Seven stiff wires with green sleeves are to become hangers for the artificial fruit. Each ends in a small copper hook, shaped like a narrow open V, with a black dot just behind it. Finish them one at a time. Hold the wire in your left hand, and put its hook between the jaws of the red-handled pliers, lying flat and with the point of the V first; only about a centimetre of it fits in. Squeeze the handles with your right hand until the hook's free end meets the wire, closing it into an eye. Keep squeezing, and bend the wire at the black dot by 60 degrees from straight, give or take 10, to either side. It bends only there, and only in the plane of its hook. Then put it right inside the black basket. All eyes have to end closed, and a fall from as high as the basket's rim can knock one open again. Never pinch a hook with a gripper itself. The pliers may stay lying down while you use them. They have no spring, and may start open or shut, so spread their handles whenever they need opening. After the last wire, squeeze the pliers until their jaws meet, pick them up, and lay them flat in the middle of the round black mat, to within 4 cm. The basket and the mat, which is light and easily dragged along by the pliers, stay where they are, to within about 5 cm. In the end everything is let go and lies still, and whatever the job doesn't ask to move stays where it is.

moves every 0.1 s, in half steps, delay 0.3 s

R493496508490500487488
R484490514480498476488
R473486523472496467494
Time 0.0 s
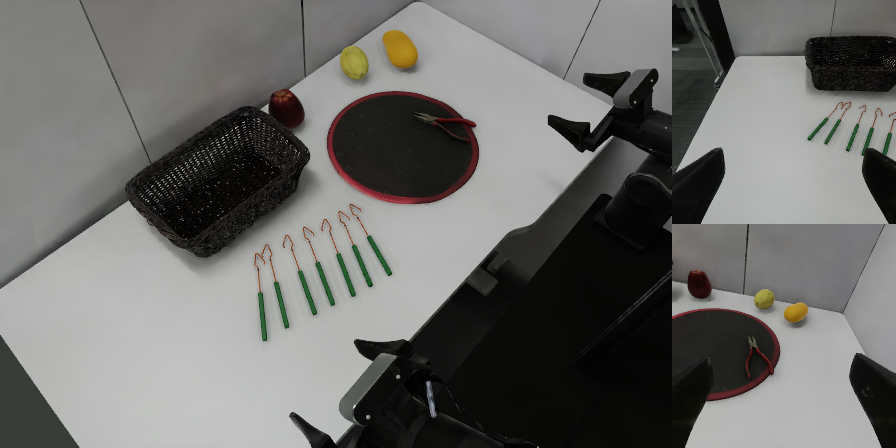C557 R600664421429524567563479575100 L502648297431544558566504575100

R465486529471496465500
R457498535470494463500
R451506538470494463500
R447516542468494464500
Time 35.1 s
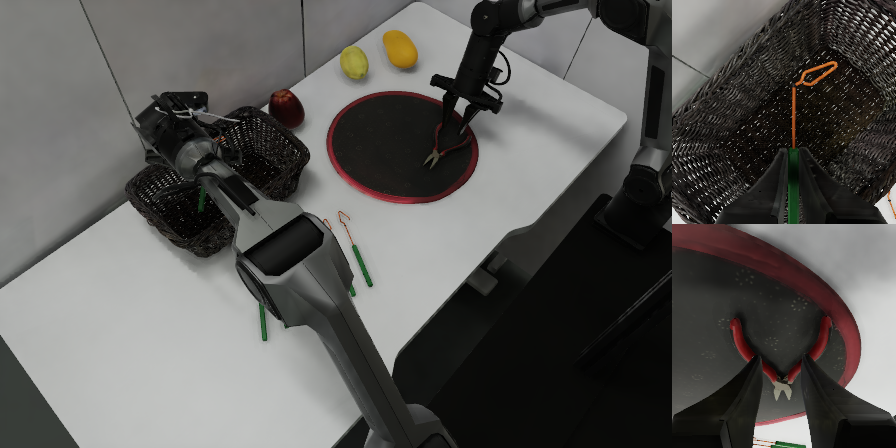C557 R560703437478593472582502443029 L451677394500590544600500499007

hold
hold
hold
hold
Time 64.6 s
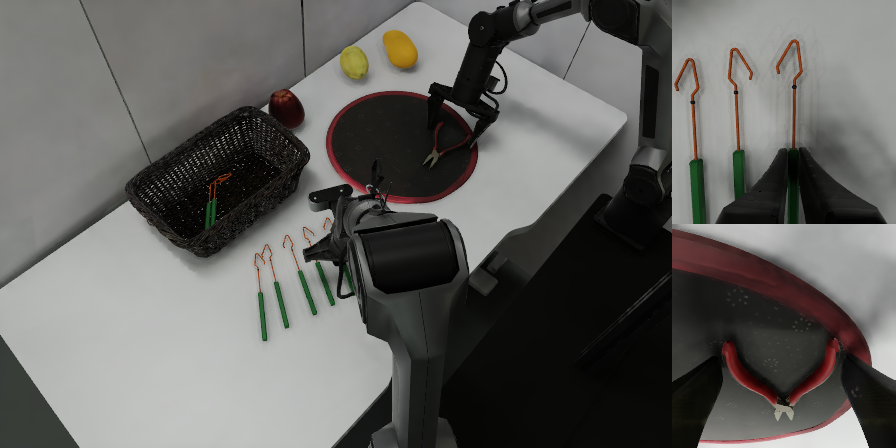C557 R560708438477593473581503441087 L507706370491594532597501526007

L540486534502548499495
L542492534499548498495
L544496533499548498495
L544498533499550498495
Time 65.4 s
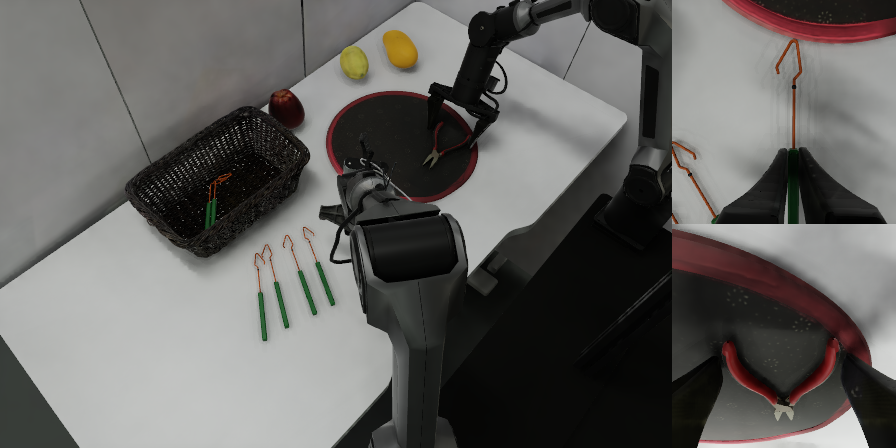C557 R560708438477593473581503441087 L518703380508594534597501476007

L554506546501548497495
L554510550498534496495
L552514551498520496495
L547508549498508496495
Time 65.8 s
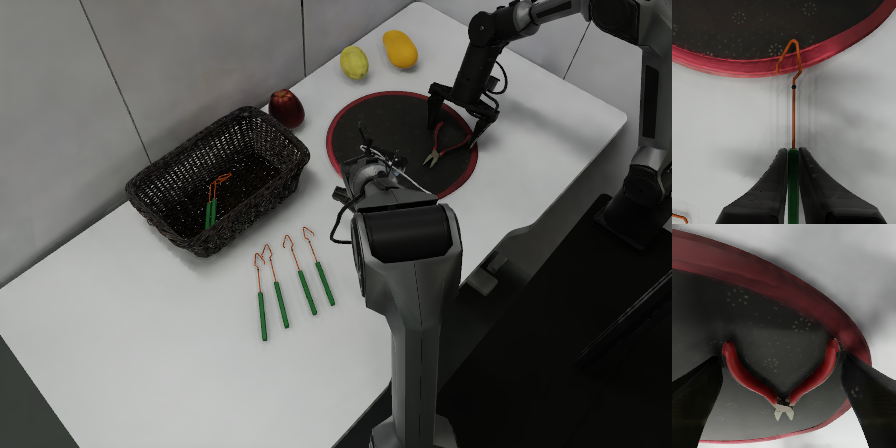C557 R560708438477593473581503441087 L523704385516594531589501454007

L541502547
L530496532
L525494526
L522494523
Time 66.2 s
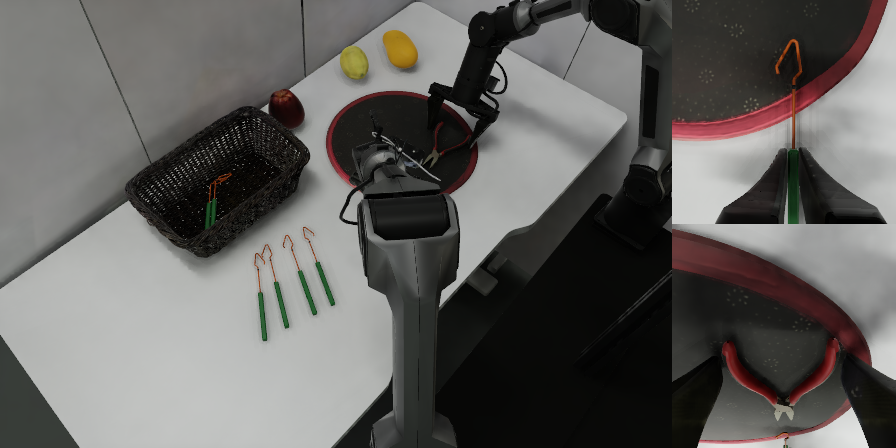C557 R560708438477593473581503441087 L531707394521594528580500440007

L522492523
L520492519
L519492518
L516494517
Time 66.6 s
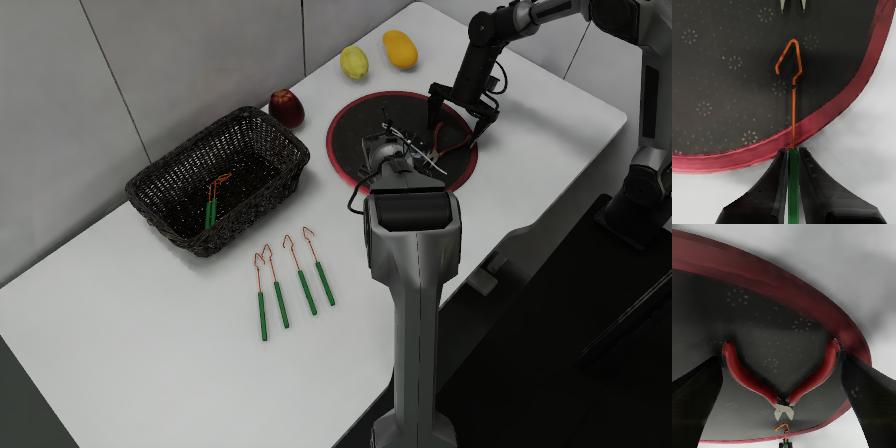C557 R560708438477593473581503441087 L535708398521594528580500440007

L515492513
L514492511
L515492513
L513494509
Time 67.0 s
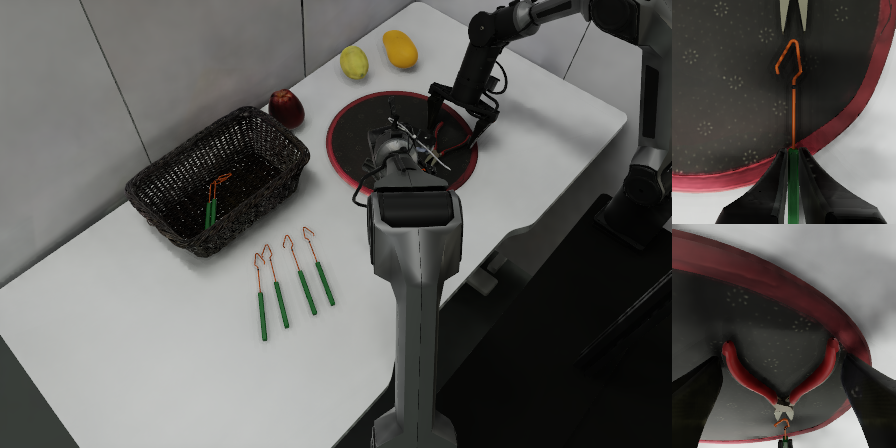C557 R560708438477593473581503441087 L536708401521594528580500440007

L511494504
L507494501
L507494501
L507492501
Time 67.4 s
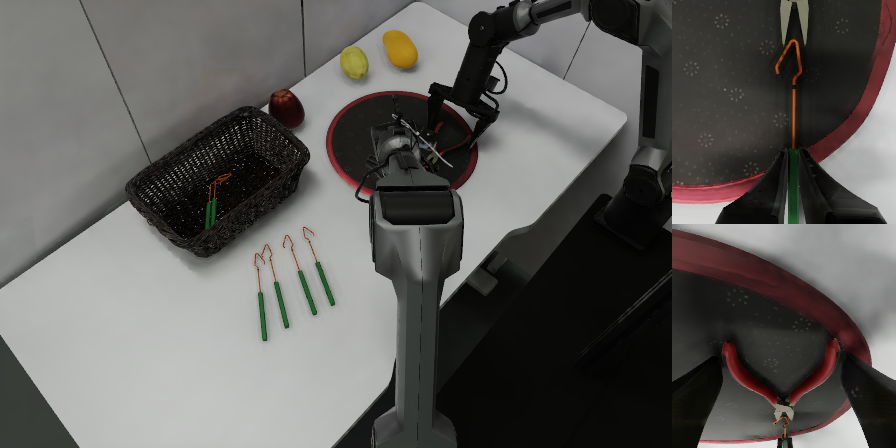C557 R560708438477593473581503441087 L538708403521594528580500441007

L507492501
L504494500
L503496501
hold
hold
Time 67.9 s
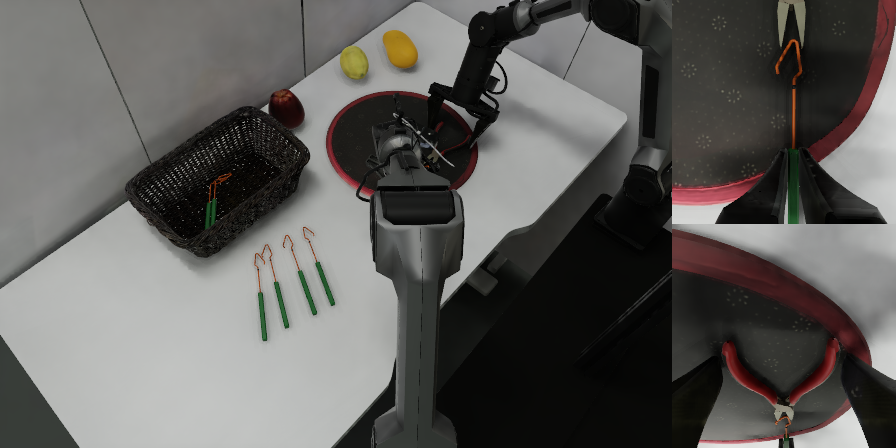C557 R560708438477593473581503441087 L538707403521594527580499440007

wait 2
R500500500500500500460
R500500500500500500460
R500500500500500500474
R500500500500500500487
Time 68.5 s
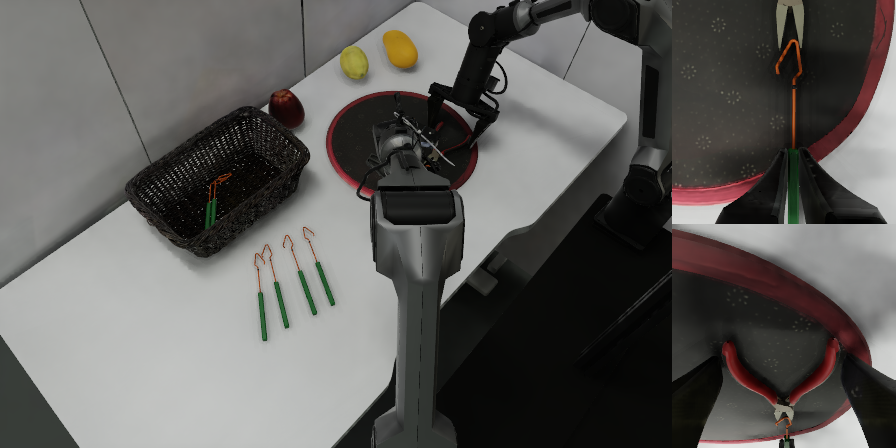C557 R560708438477593473581503441080 L539707403522594527580499440007

R500500500500500500487
R500500500500500500487
L504498500500490500495
L509498496500480500495
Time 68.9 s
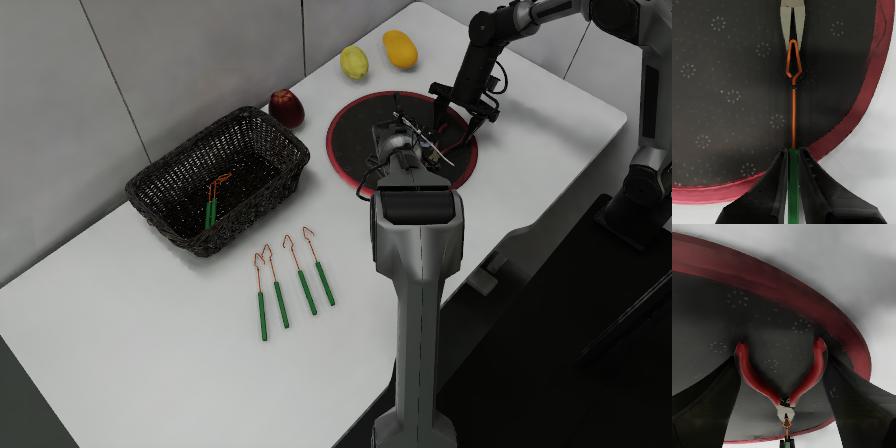C557 R560708438477593473581503441061 L538707403522594527580499440007

L515498493502466499495
L518500492502456499495
L518500492502450499494
L519500493502448499494
L520498495503448501495
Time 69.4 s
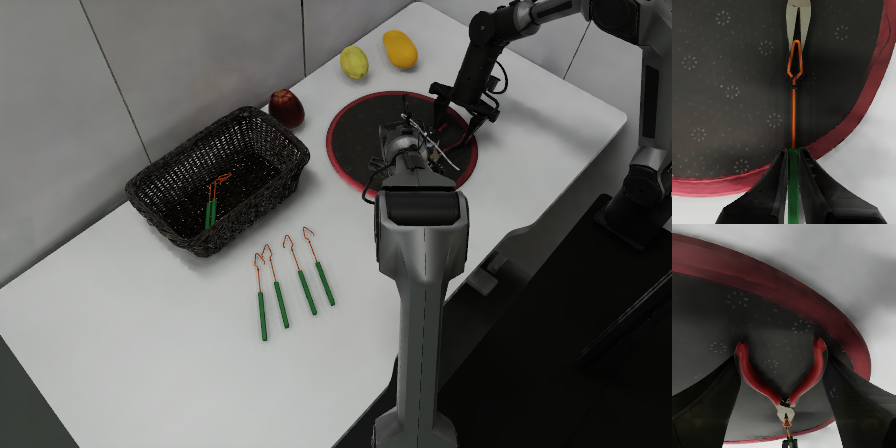C557 R560708438477593473581503441061 L540707402518594529586499450007

L521498497503448501495
L520500500503448501494
L520500500503450501494
L519500502503452501494
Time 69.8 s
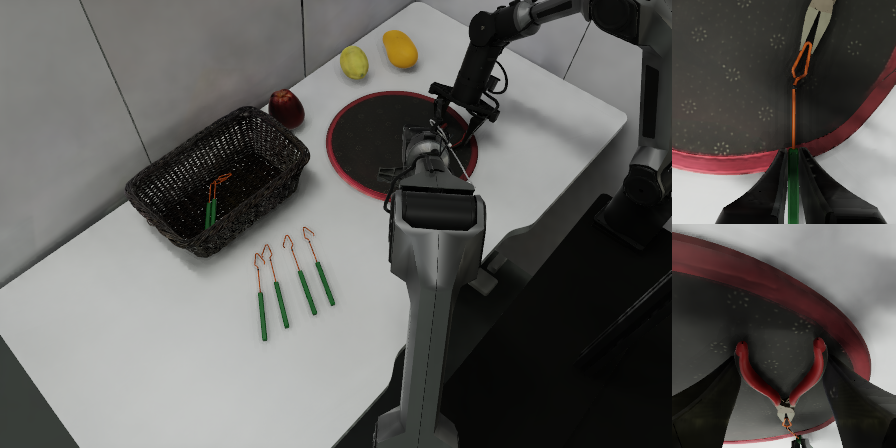C557 R560708438477593473581503442061 L543707401509594532597499476007

L517498503501450502494
L511498504501466502494
L509498505501470502494
L509500505501470502494
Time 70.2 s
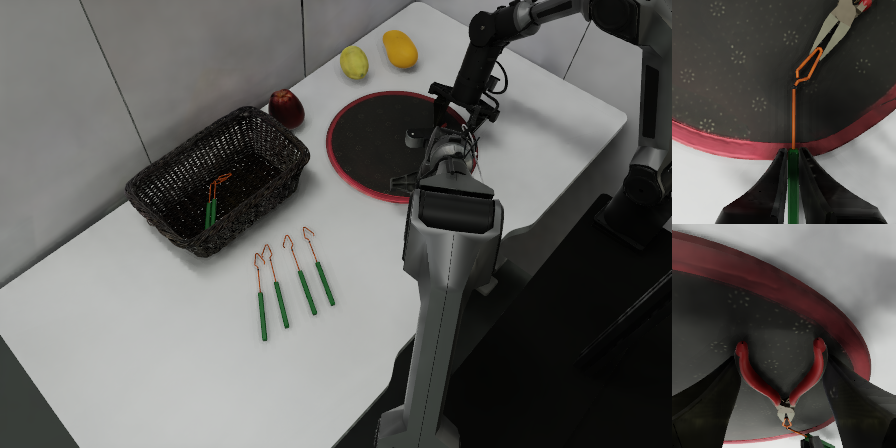C557 R560708438477593473581503442061 L547707401499594534600500504007

L509500505501470502494
L510500507501468502494
L510500507501466502494
L510500507501468502494
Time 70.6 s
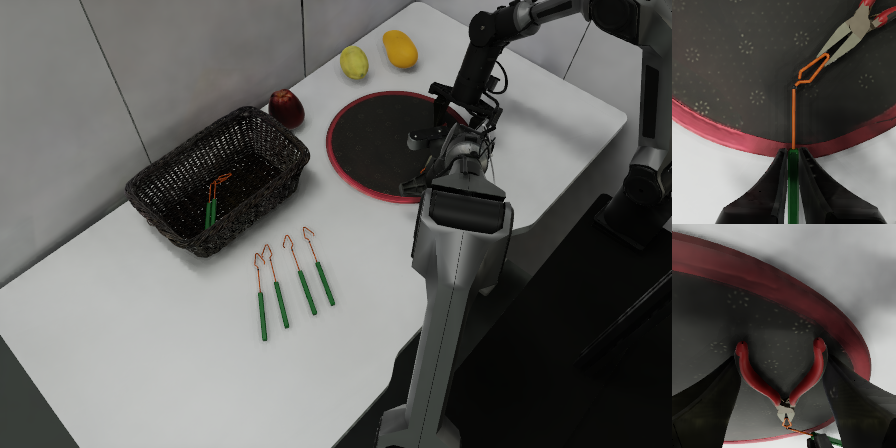C557 R560708438477593473581503442061 L549707401492594533597500523007

L504500505501480502494
L501500502501492502494
hold
hold
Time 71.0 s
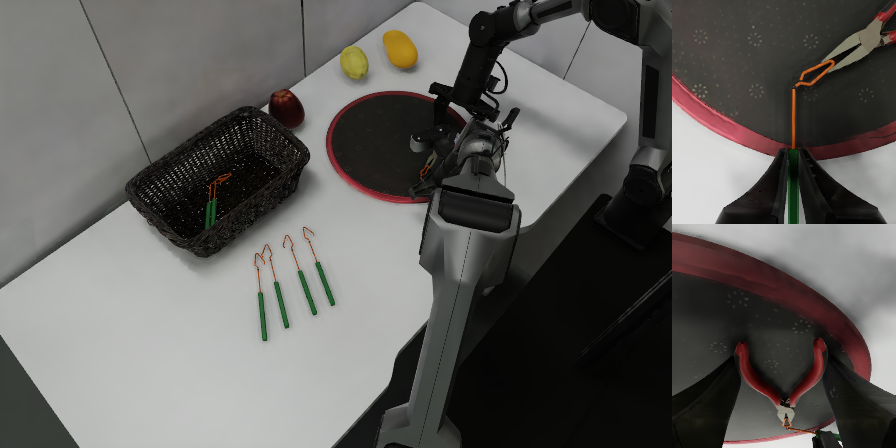C557 R560708438477594473581503441061 L551707402486594531592501540007

hold
hold
hold
hold
hold
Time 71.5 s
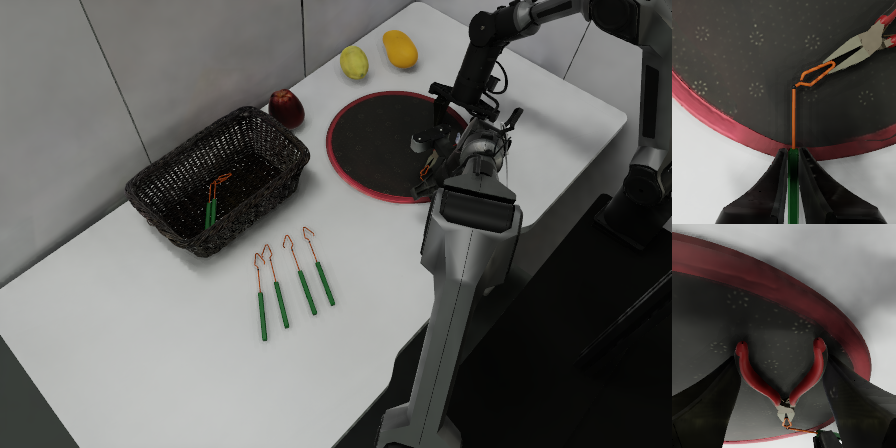C557 R560708438477594473581503441061 L551707402485594531591501542007

R499500498500500500514
R499500498500500500514 L496500500
R500500500500498500510 L489488490
L484476479
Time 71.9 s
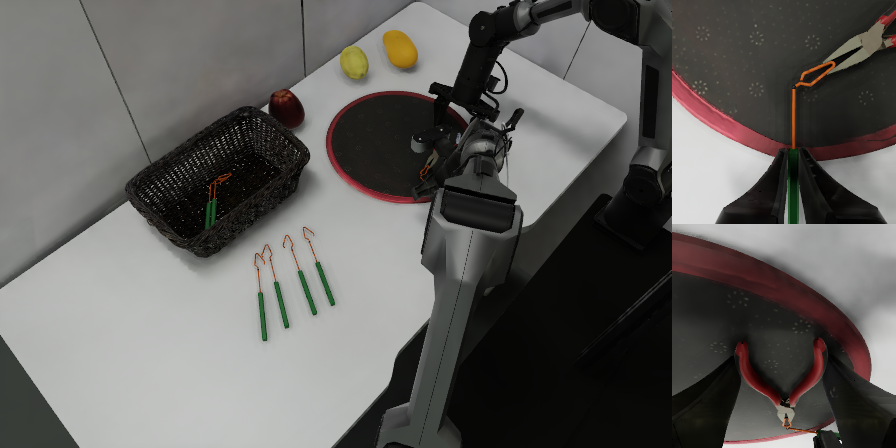C557 R560708438477593473581503441062 L551707402485594531591501542007

R500480500 L481450473
R500460500 L478430475
R500458500 L468422479
R495460504 L457424478498502501494
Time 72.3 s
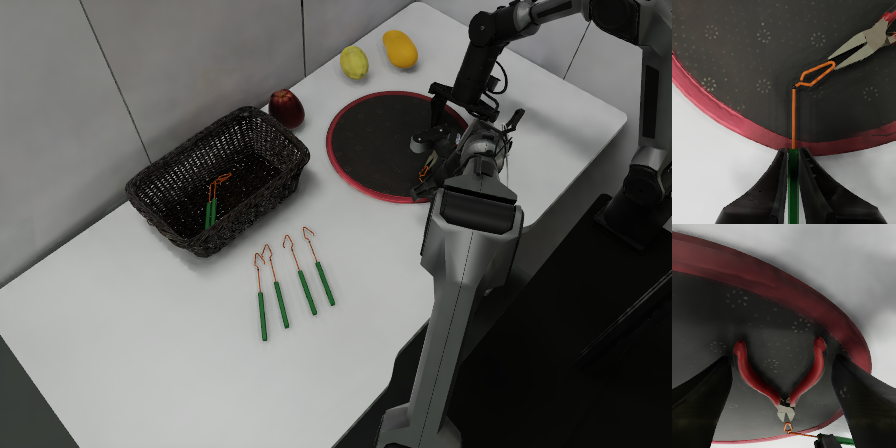C557 R560708438477593473581502441073 L550705401484594531591501542007

R496474506 L441438481497504499494
R496484506 L429450484497506499494
R496488506503498501460 L419462487497508499494
R497488508503498501460 L418468489497508499494
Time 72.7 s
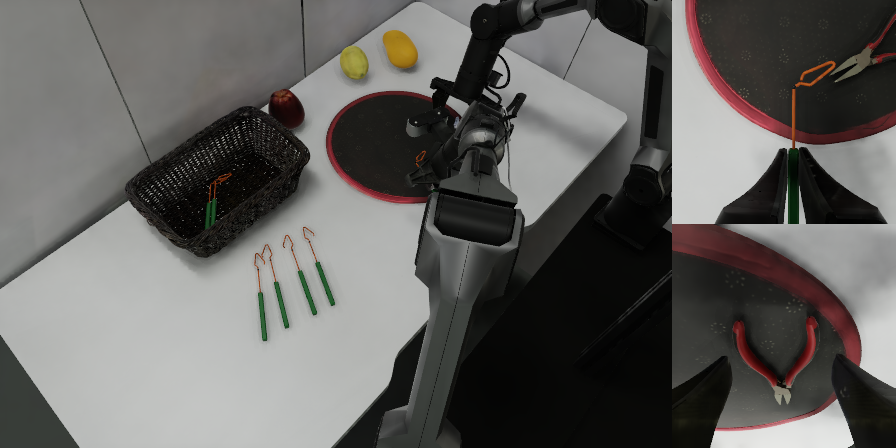C557 R560704437477593471581501441073 L547694400484593534591501540007

R497500508504498500460 L416472490497510499494
R499512507504498500478 L417476492499510498494
R499520507503500501490 L415480493499510498494
R498526505 L416482495501510497494
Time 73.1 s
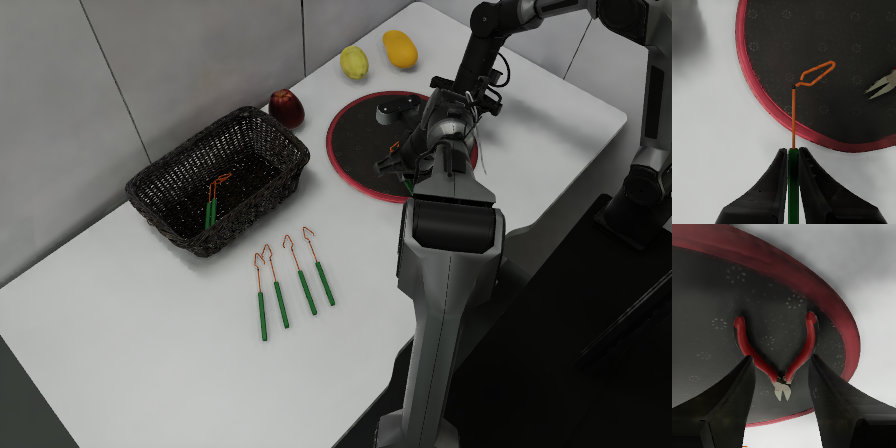C557 R560703437478593471581501441034 L532685398485593534593502537007

R502528504 L418482498501512497494
R501526502 L417480501504512498494
R501520502 L417480505505512497494
R501516502 L416476508507512497494
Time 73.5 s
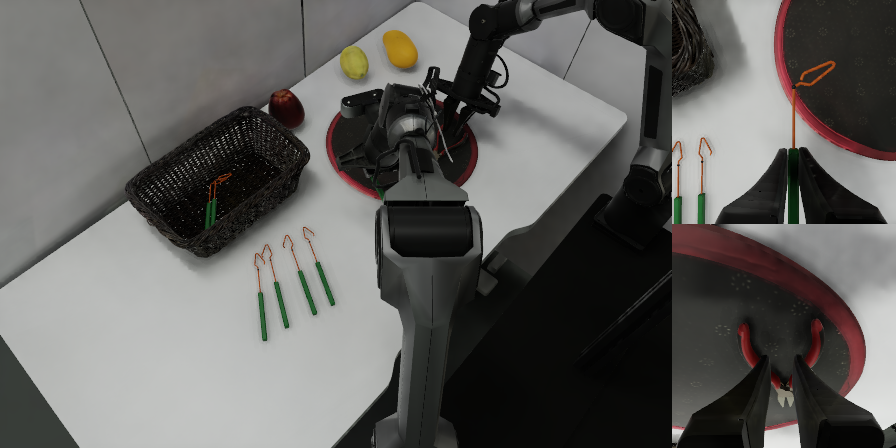C557 R560705437478593472581502441018 L518682398486593533595503533007

R501512502 L416476508508512498494
R501508502 L416480508508512498494
R501506502 L416486508506512499494
R501504502 L416492508505512497494
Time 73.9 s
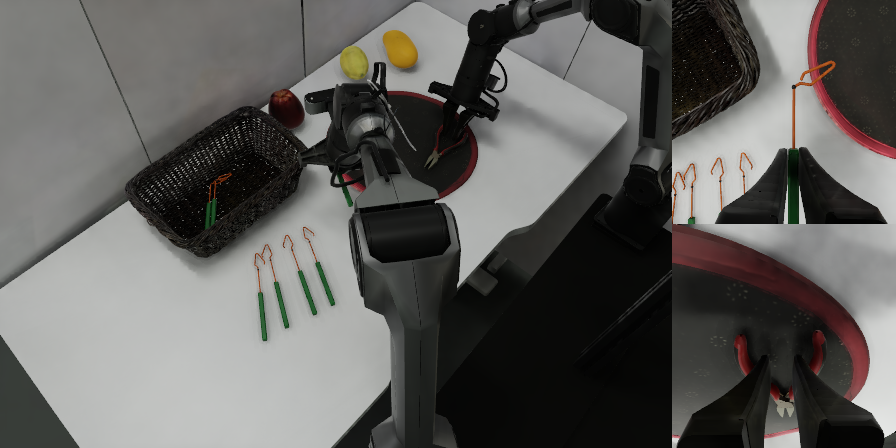C557 R560707437478593472581502441018 L503680397488593535596502527007

R501504502501500502532 L417496505505512497494
R500504500501500502532 L417500501505512496494
R500502500500500500518 L415500502505510496494
R501502502500500500506 L416500504505510496494
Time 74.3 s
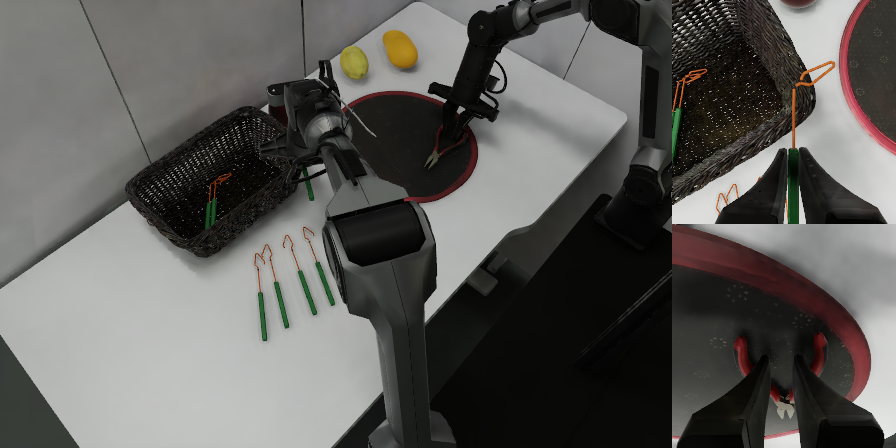C557 R560708437478593472581502441024 L489677399490592539598502521007

R501502502500500500506 L416502504504512498494
R501502502500500500506 L418504503504512498494
R500500500500500500506 L418508503505512497494
R500500500500500500506 L418512503505512496494
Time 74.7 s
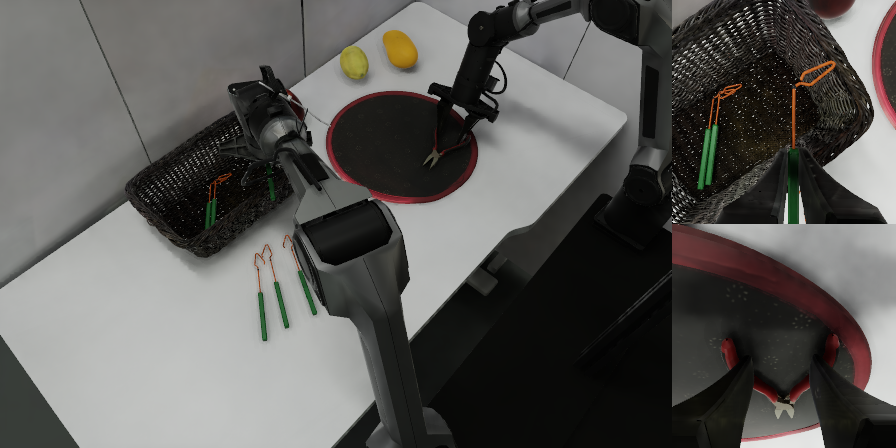C557 R560708437477593472581502442042 L474677399493591541599501516007

R500502500500500500486 L421522501502512495494
R500502500500500500486 L424530502500510496494
R500486500500500500491 L453552502496508495494
R500468500 L477568502493506494494
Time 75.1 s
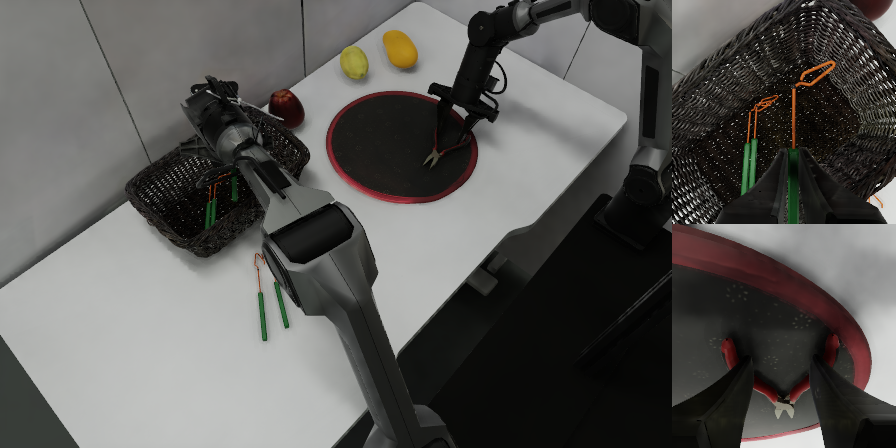C557 R560708437477593472581502442040 L459679400495590543600501510007

R502462499 L495574503493504494494
R500460500 L502568504494502496494
R499468503 L502544504
R500476504 L501538506497502499494
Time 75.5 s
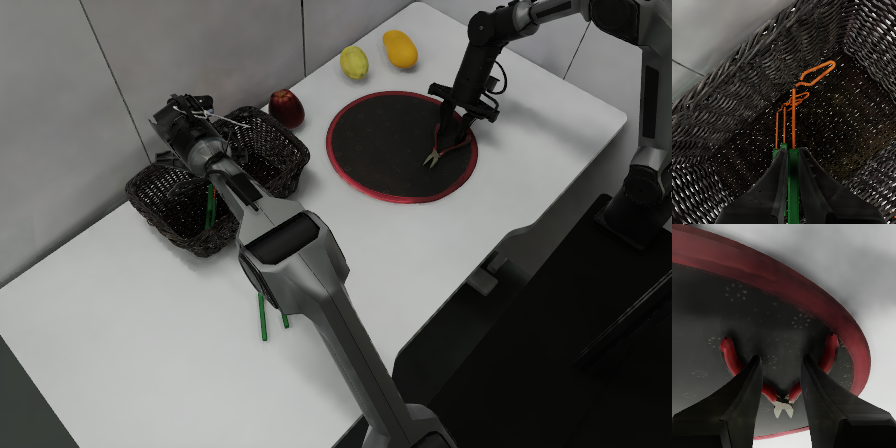C557 R560707437477593472581502442029 L451688399497592540600500507007

R500482504 L500536504
R500484504 L502534504
R498484505 L502528504498500501494
R498484505 L500526504
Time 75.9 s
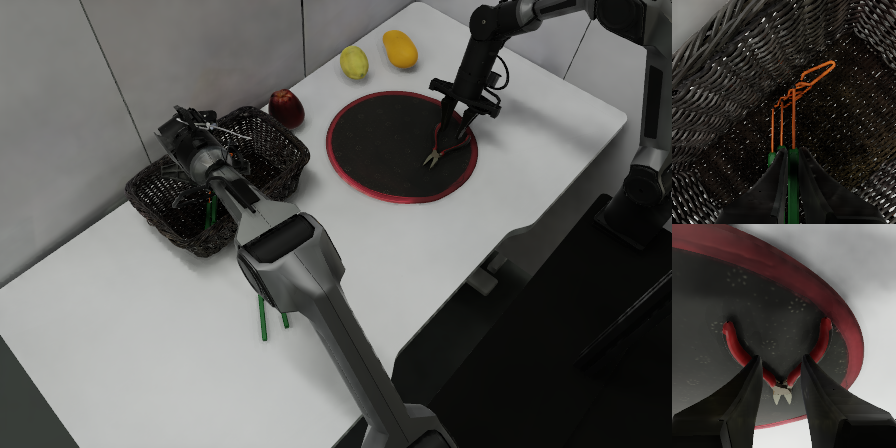C557 R560704437477593471581502441029 L451696399499593537600499506007

R500488504 L502526504
R501494502 L502522504499500498494
R500498500502500499540 L502522504
R500500500500500500540 L502522504
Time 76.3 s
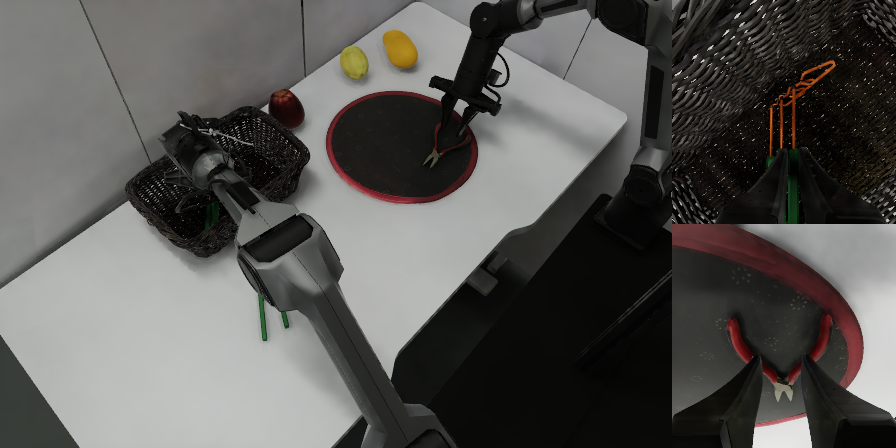C557 R559703437477593472581502441029 L451700399498593535600500506007

R500500500500500500540 L502516504
R500500500500500500525 L500508504
R500500500500500500512 L502506504
L502506504
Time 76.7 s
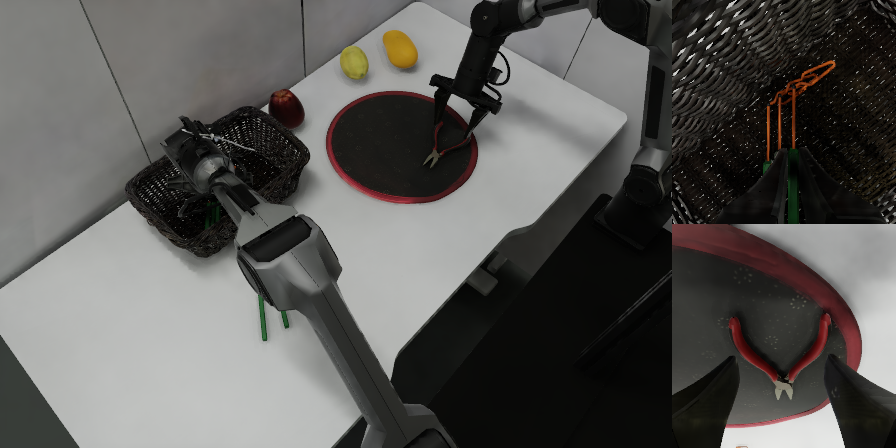C557 R560702437477593472581502441069 L451703399499594534600499506007

L503506503
L503504503
L502504504
L503504501
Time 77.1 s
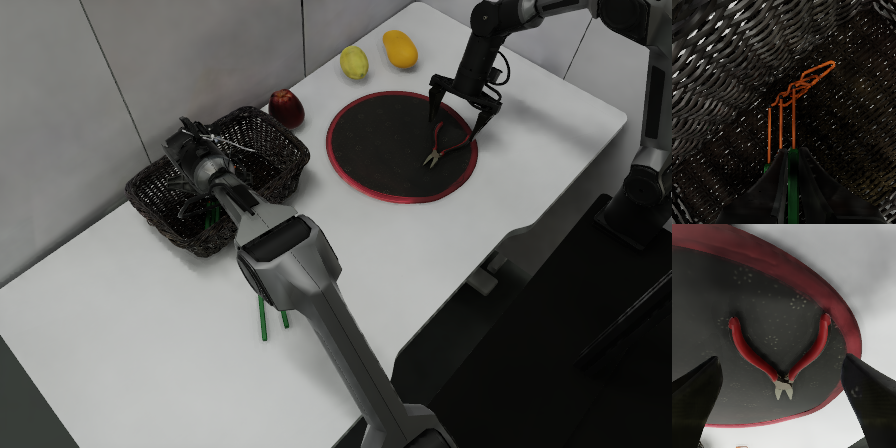C557 R560702437477593472581502441087 L451704399499594535600499506007

L503504501
hold
hold
hold
hold
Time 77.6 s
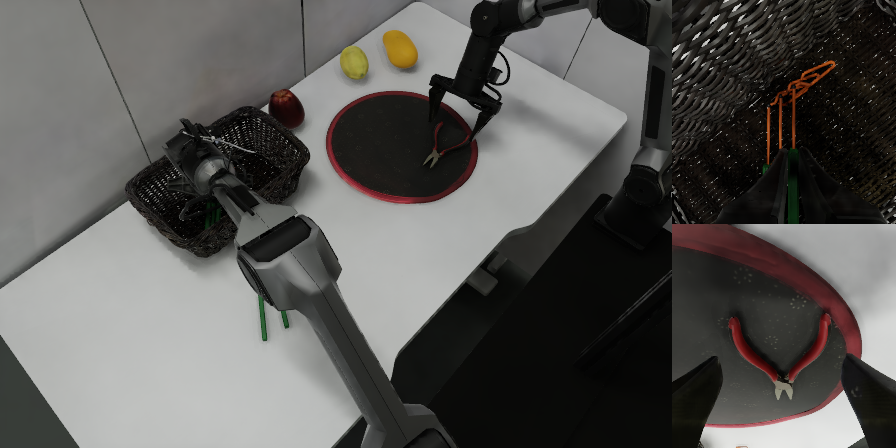C557 R560702437477593472581502441087 L451705399499594535600499506007

hold
hold
R499510503 L500496500498500501514
R502518504500498500500 L500494500498500501510
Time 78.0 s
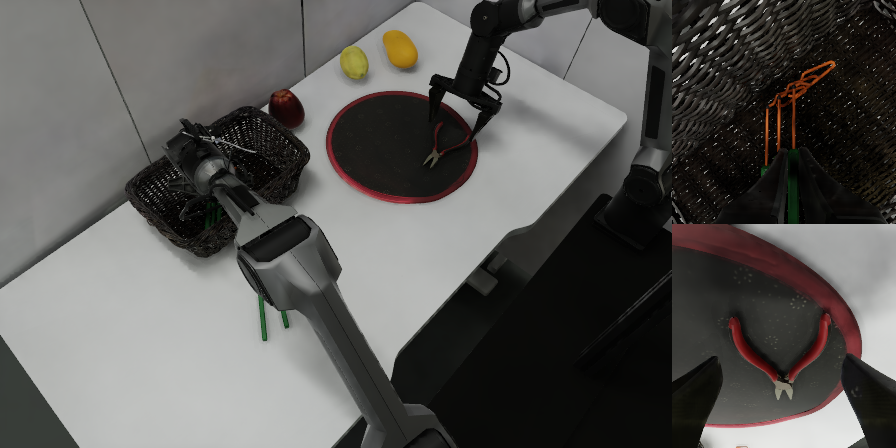C557 R560702437477593472581502441087 L451705400499594535600499506007

R502524504 L501468497498500501507
R502530504 L504446494
R502530504 L511424486500500500500
R501528502 L518410481
R502524499 L524410471503500503500
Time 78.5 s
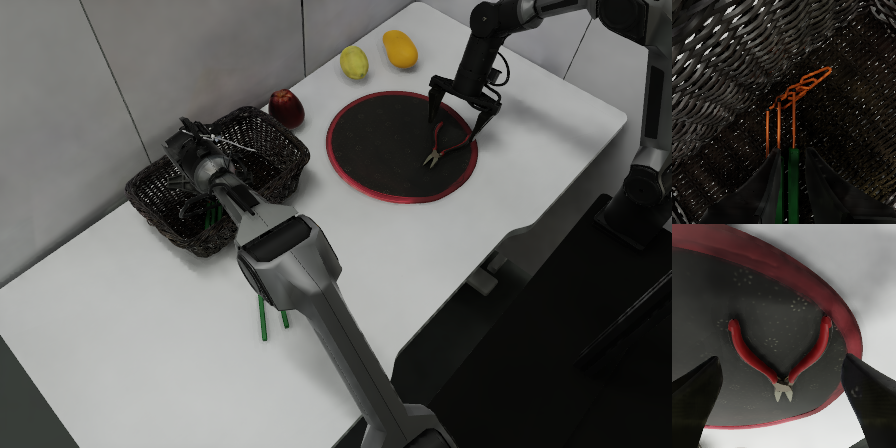C557 R560703437478593472581502442087 L451703400499594535600499506017

R504522498 L535422462504500500500
R503518497 L546440452
R505516496 L551448452507498501500
R505516496 L557460452505496502500
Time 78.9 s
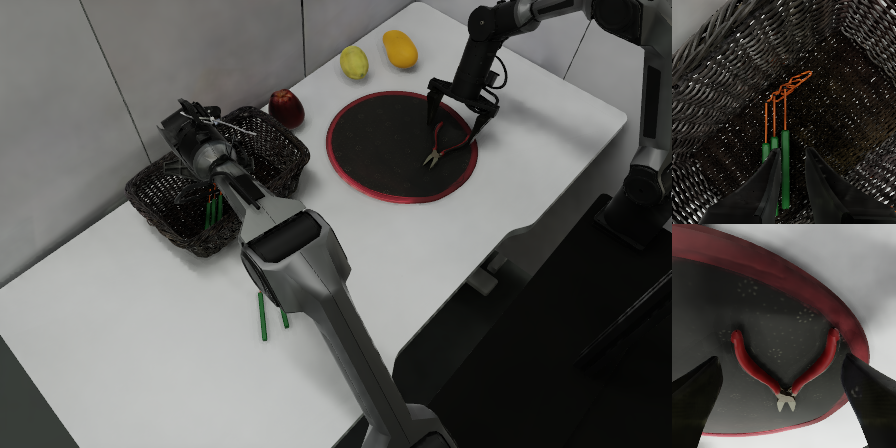C557 R559706438478594473582503443087 L454690397499593536600499505017

R505516496 L562470452505494502500
R503514497 L564482453503492501500
R503512497 L566490452500490500500
R502506499 L566498452498488501500
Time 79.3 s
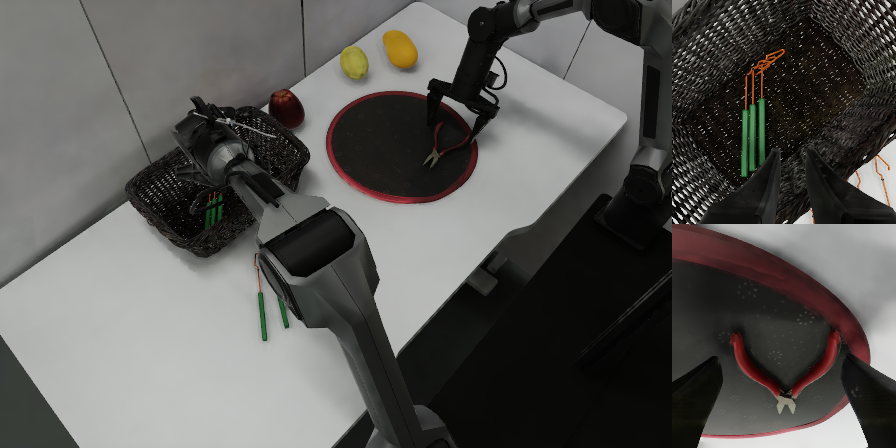C557 R559706438478594473582503443087 L461683389499593538600499506017

L565504450496486502500
L563510451495484503500
L562516454495484503500
L561522456496484502500
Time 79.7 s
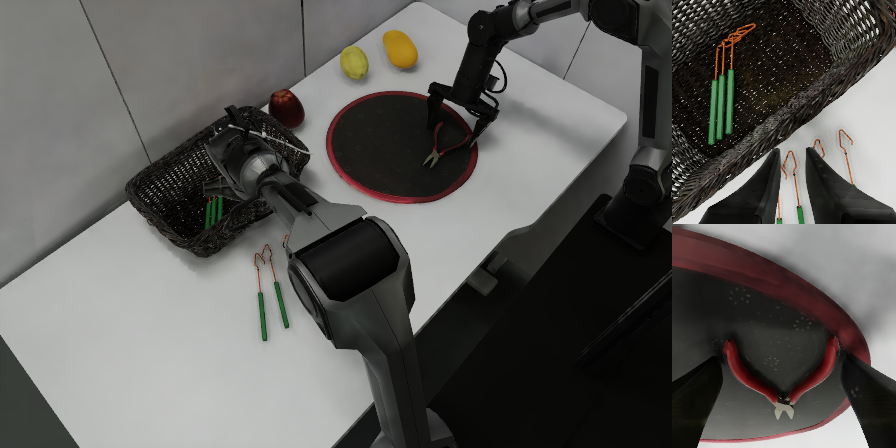C557 R560708438478593472582502442087 L474681380498593538599498511017

L560526459496484502500
L558536464499482503500
L556542468499480503500
L547550474502482504500
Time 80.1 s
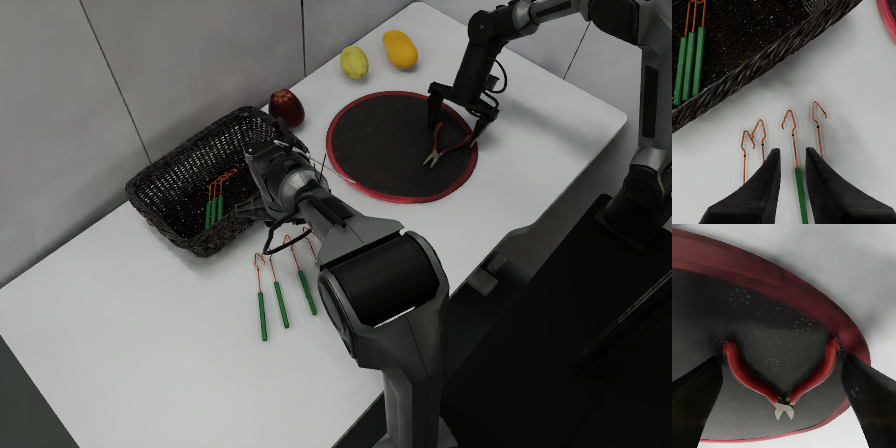C557 R560708438478593472582502442087 L485683373495594534598498518017

L538554478502486504500
L521556488503490503500
L509554496503494503500
L500540500
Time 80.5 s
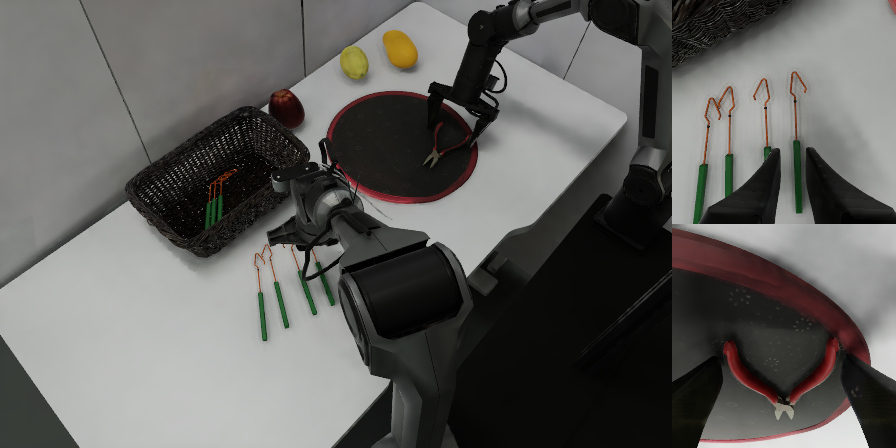C557 R560708438478593472582502442087 L496692367492594532596499528017

L499540498
L497538499
L499536498
L498532496
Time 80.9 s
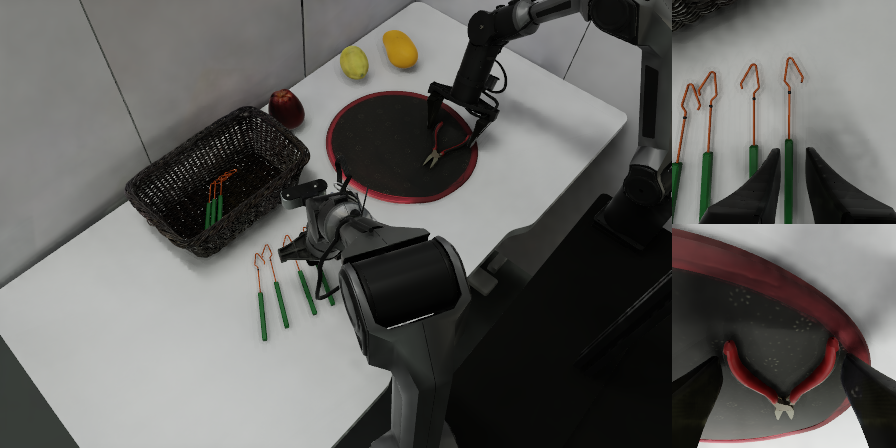C557 R560708438478593472582502442087 L498699366489594534595499532017

L498528496
L498526496
L498522496
L498522496
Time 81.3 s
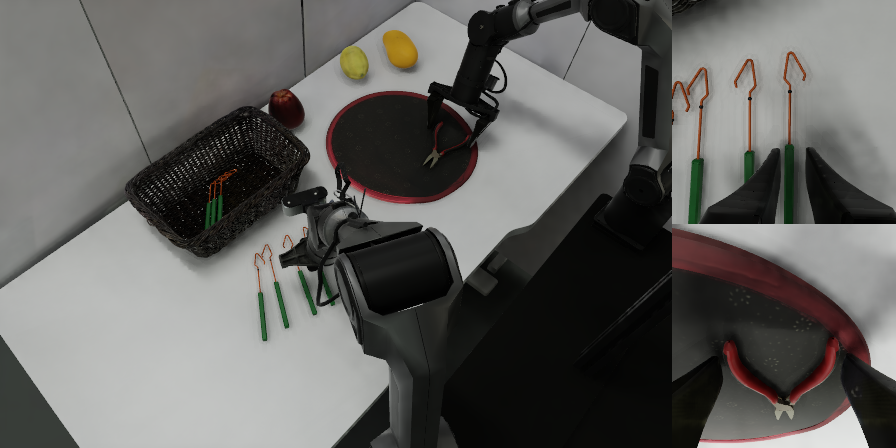C557 R560708438478593472582502442087 L498704366489593534595499532017

L498522496
L500520496
L500516496
L499510494
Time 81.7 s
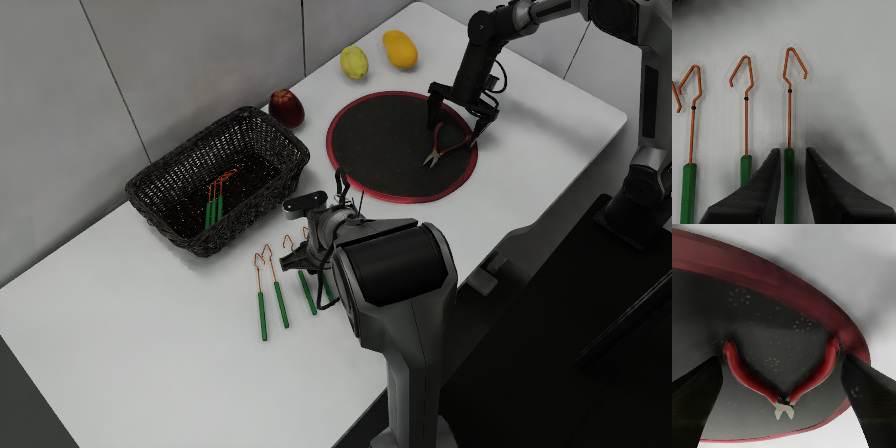C557 R560708438478593472582502442087 L498707366489593534595499532017

L500508496
L500506496
L498506496
L500506496
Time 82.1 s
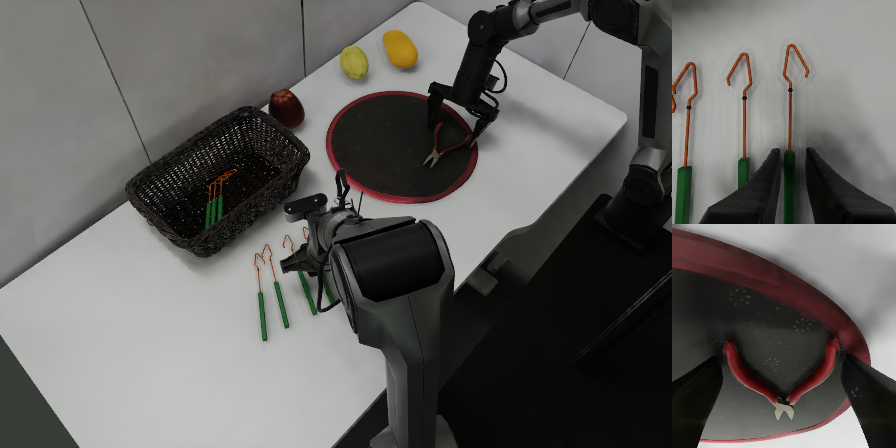C557 R560708438478593472582502442087 L498708366489593534595499532017

L500504496
hold
hold
hold
